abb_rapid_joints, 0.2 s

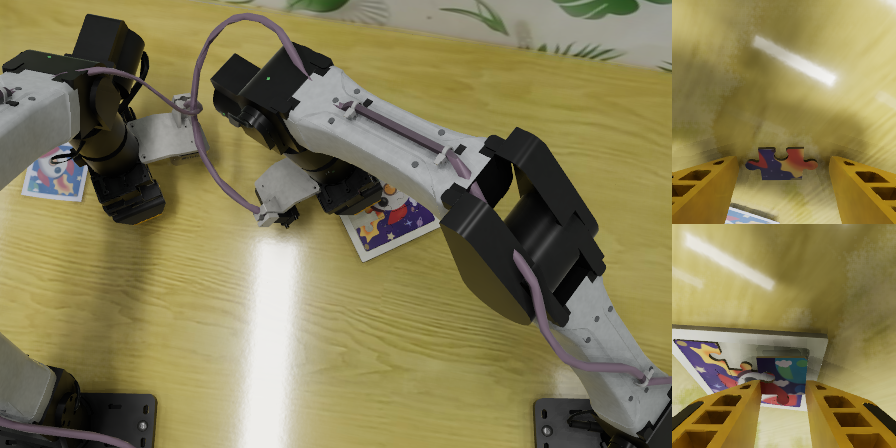R joints 52 136 113 -80 12 -63, 279 -10 28, 3 -30 -95, 89 43 -10, 29. L joints -11 101 59 -49 0 55, 286 254 13, -1 0 -100, -91 -41 1, 64. Camera -6 -9 857, 27 2 -96, 1 -100 -2
T_ROB_R: MoveAbsJ [52.1,135.9,113.5,-80.2,12.3,-63.3], vmax, fine, tool0;
T_ROB_R: g_MoveTo 28.7;
T_ROB_L: MoveAbsJ [-11.1,101.5,59.2,-48.6,0.5,54.7], vmax, fine, tool0;
T_ROB_L: g_MoveTo 64.0;

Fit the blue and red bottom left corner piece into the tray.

T_ROB_R: MoveAbsJ [51.9,136.2,112.6,-79.8,12.2,-63.5], vmax, fine, tool0;
T_ROB_R: g_MoveTo 21.9;
T_ROB_L: g_MoveTo 64.5;
